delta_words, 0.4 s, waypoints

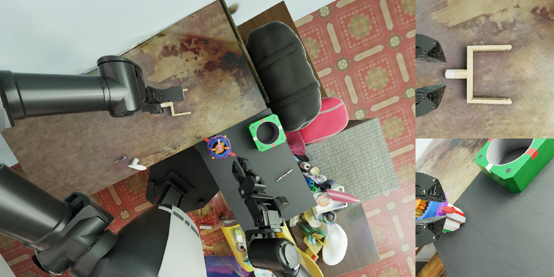R 122 703 -169, -25 82 51, -45 37 -82, 22. L -205 760 70, 0 100 0, 14 0 -99, 33. Camera 819, 0 99 -11, 100 0 0

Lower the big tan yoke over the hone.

R right 0 tipaway 0 open 1 L left 2 down 44 near 1 tipnear 1 tipleft 1 open 1
